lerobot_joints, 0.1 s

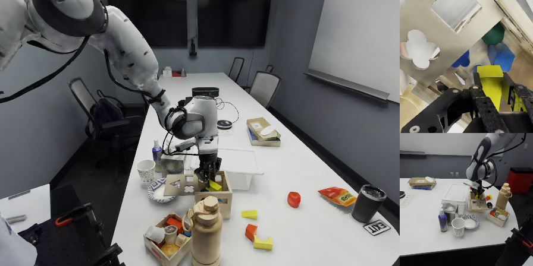R joints 20 46 -24 -110 20 151 70, 602 -76 133, -2 -13 -99, 100 5 -2, 29. Camera 156 -482 666, 62 64 -46, 72 -69 0
{"j1.pos": 19.7, "j2.pos": 45.9, "j3.pos": -24.2, "j4.pos": -110.4, "j5.pos": 19.8, "j6.pos": 151.2, "j7.pos": 70.5, "grip.pos": 34}

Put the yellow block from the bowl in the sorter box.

{"j1.pos": 19.1, "j2.pos": 48.2, "j3.pos": -23.5, "j4.pos": -109.3, "j5.pos": 20.5, "j6.pos": 153.8, "j7.pos": 70.4, "grip.pos": 0}
